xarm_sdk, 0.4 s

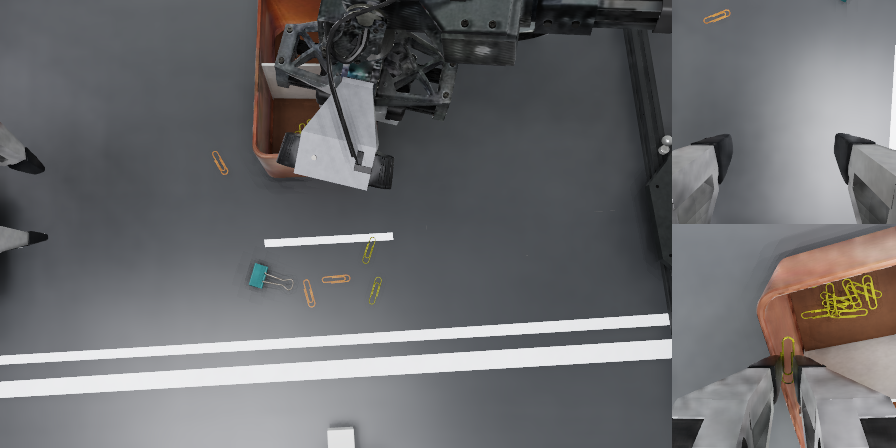R 108 -42 132, 0 -3 -100, 28 96 -3, 6. L 18 257 184, 3 -51 -86, -100 -8 1, 56. Camera -130 6 714, 21 -2 -98, -6 -100 1
right.set_servo_cartesian([108.0, -41.6, 131.7, -178.5, 0.5, 163.5])
right.set_gripper_position(82)
left.set_servo_cartesian([18.5, 256.7, 183.5, 179.3, -30.4, -85.1])
left.set_gripper_position(834)

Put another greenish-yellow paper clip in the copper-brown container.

right.set_servo_cartesian([127.0, 2.9, 65.7, -179.9, 0.5, 160.9])
right.set_gripper_position(0)
left.set_servo_cartesian([18.5, 256.9, 183.6, 179.3, -30.4, -85.1])
left.set_gripper_position(850)
